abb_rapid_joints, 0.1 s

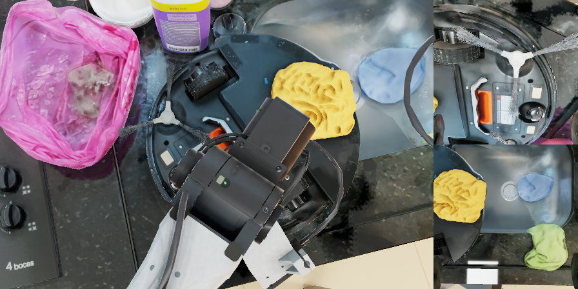R joints -12 78 97 -83 -7 -12, 279 -288 303, 45 3 -89, 3 -100 -1, 98. L joints -48 99 91 -75 1 109, 228 -4 169, 7 -9 -99, -38 92 -11, 97. Camera 163 40 790, 23 -6 -97, -23 -97 0
T_ROB_R: MoveAbsJ [-11.8,77.5,97.2,-83.3,-6.5,-11.6], vmax, fine, tool0;
T_ROB_R: g_MoveTo 98.0;
T_ROB_L: MoveAbsJ [-47.8,99.3,91.4,-75.5,0.7,109.3], vmax, fine, tool0;
T_ROB_L: g_MoveTo 97.1;

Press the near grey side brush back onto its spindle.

Stop;
